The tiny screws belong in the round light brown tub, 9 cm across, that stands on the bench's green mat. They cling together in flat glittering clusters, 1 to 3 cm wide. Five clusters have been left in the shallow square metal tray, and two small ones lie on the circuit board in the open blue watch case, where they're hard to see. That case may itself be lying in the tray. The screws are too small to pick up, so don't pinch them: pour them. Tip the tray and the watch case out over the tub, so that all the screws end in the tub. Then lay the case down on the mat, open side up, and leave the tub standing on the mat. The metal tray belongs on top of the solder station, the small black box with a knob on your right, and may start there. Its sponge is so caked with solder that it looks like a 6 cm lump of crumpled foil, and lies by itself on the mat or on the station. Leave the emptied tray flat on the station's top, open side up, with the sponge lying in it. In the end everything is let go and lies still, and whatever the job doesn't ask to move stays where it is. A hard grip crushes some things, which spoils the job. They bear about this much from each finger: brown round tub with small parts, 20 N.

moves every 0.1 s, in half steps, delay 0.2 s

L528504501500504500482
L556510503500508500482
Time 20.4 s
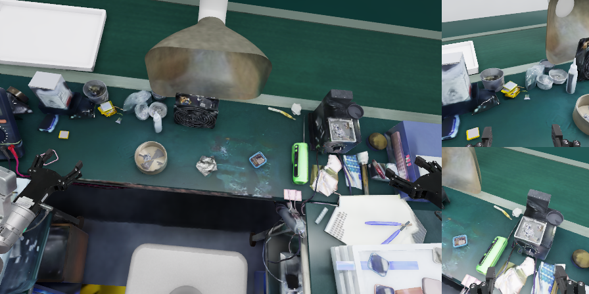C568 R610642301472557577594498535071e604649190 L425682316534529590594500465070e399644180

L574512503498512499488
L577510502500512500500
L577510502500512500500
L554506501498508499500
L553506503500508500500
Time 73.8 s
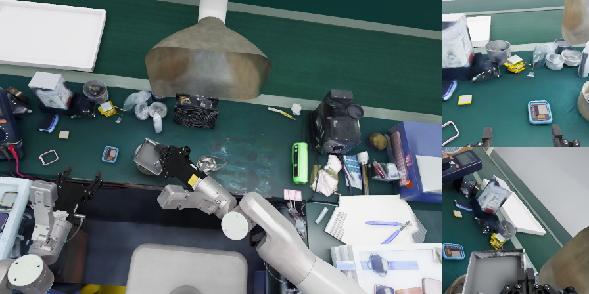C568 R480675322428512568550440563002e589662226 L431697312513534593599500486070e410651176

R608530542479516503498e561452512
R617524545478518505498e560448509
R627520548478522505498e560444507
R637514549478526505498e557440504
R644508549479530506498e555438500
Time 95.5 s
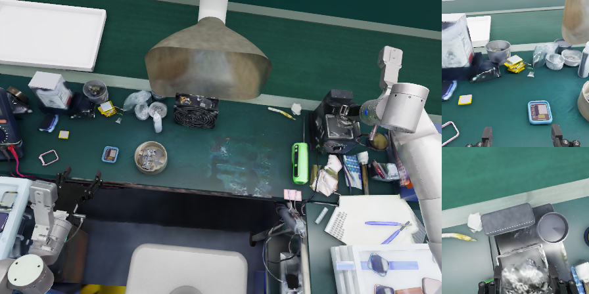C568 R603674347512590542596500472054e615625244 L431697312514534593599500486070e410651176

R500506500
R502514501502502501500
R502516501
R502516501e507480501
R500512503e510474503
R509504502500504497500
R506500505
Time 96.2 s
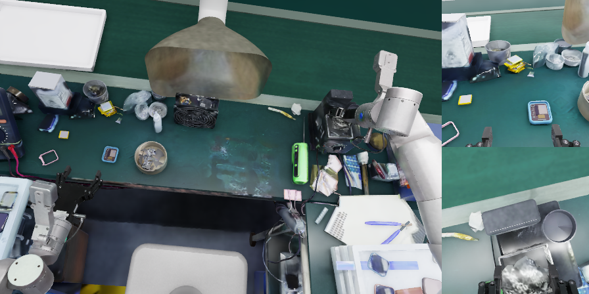C568 R602678347511590543596501472054e616625243 L431697312514534593599500486070e410651176

R500504503
R500504503
R502506501e506484500
R502510501e506482500
R507504501
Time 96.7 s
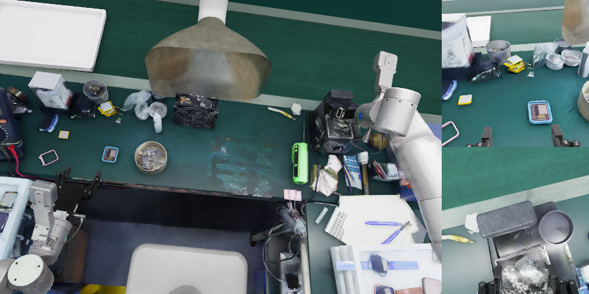C568 R602679347513590542596501470054e616623244 L431697312514534593599500486070e410651176

R505502504
R503506503
R503508503
R502510501
R500510500
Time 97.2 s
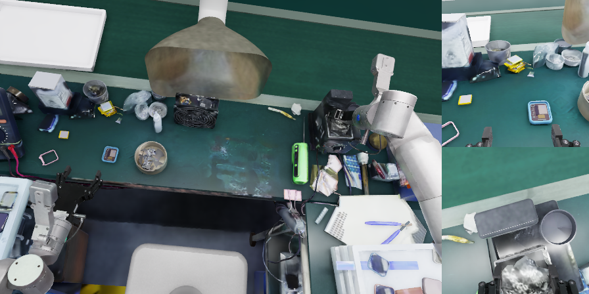C568 R603681347513590542595500470054e617621244 L431697312514534593599500486070e410651176

R500506500
R500502500500502500514
R502500501500502500511
R500500500500500500507e503490500
Re503490500
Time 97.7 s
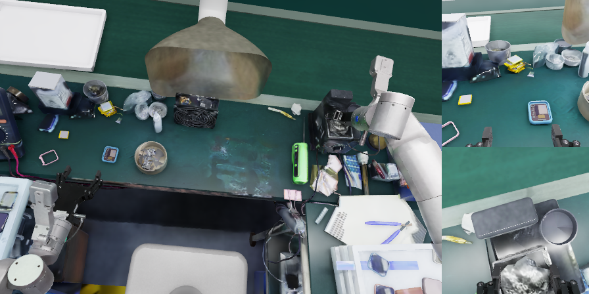C568 R603682347513590542595500470061e617622244 L431697312514534593599500486070e410651176

R504496501
hold
hold
hold
hold
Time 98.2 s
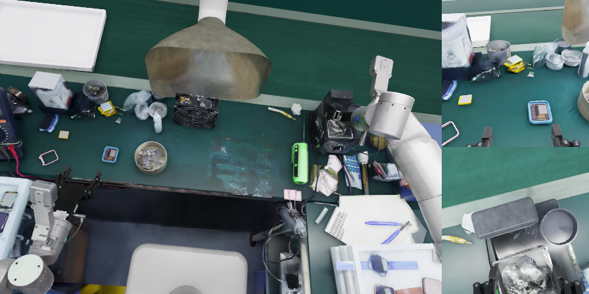C568 R603683347513590542595500470064e617621244 L431697312514534593599500486070e410651176

hold
hold
R499492502
R500484500
R501476498500500500505
